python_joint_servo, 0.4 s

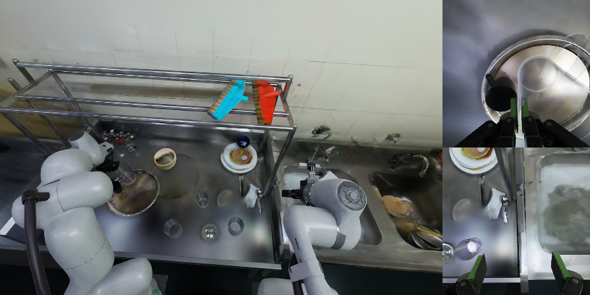R joints -2 -63 -7 -160 -3 125 -6, 348 -351 398, 48 1 -88, 1 -100 0, 87. L joints 24 22 9 -109 -12 133 24, 555 630 156, 11 -5 -99, 29 -95 8, 8. Camera -40 -49 1096, 67 3 -74, 6 -100 2
right.servo_j([-0.043, -1.103, -0.117, -2.800, -0.049, 2.185, -0.097])
right.gripper.move(0.087)
left.servo_j([0.418, 0.388, 0.154, -1.897, -0.213, 2.326, 0.414])
left.gripper.move(0.008)

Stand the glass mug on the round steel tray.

right.gripper.move(0.088)
left.servo_j([0.422, 0.409, 0.151, -1.917, -0.223, 2.378, 0.431])
left.gripper.move(0.000)
